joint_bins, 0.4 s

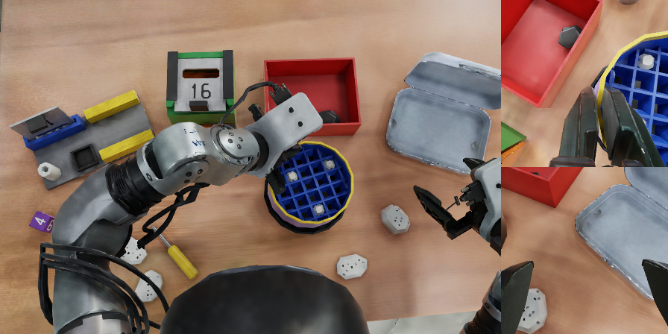R joints -7 -21 -42 -30 -15 51 82, 239 -270 92, 72 34 -60, 42 -91 -2, 82. L joints -77 32 -46 -4 -78 71 11, 293 -55 102, 27 -59 -76, -89 -45 3, 6. Camera 113 16 689, 25 -1 -97, -4 -100 0

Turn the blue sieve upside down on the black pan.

128 128 128 128 128 128 128 255 128 128 127 128 129 127 127 0
